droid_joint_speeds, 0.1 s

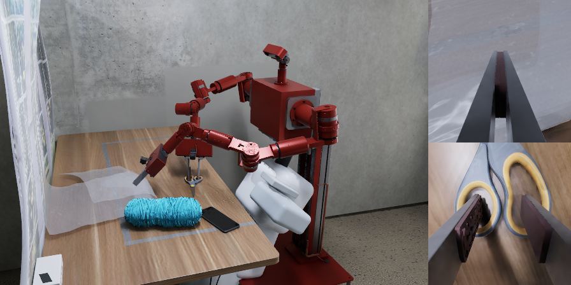R joints -10 111 21 -37 68 79 -10, 454 65 17, 13 28 -95, 90 -43 -1, 33. L joints 10 99 -30 -38 -42 62 -26, 719 141 67, 64 -22 -74, -32 -95 0, 0. Camera 944 1676 793, -32 -88 -34, -94 34 0

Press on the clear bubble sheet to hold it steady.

[0.00, 0.01, 0.00, 0.01, 0.00, 0.00, -0.01, 0.67, 0.11, 0.00, 0.03, 0.02, 0.06, -0.11, -0.01, 1.00]
